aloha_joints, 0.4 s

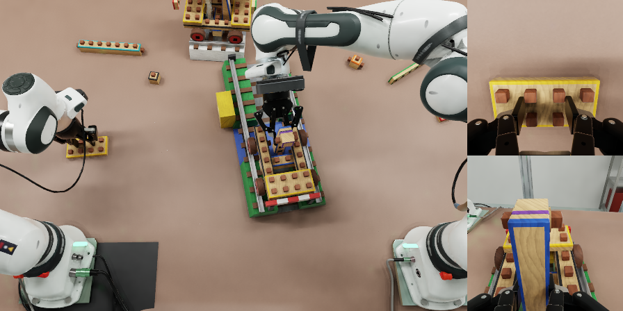R joints 18 48 30 -83 13 78 -142, 285 -106 151, -86 -13 -50, -15 99 -1, 32. L joints -20 -2 16 -169 3 168 -12, 327 502 30, 1 -1 -100, 9 -100 1, 49. Camera -93 19 1035, 35 1 -94, 0 -100 -1
[-0.346, -0.027, 0.277, -2.948, 0.047, 2.931, -0.207, 0.56, 0.307, 0.832, 0.528, -1.445, 0.227, 1.353, -2.481, 0.36]

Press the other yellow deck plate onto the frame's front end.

[-0.351, -0.002, 0.277, -2.934, 0.040, 2.939, -0.204, 0.56, 0.317, 0.873, 0.524, -1.410, 0.209, 1.349, -2.500, 0.00]
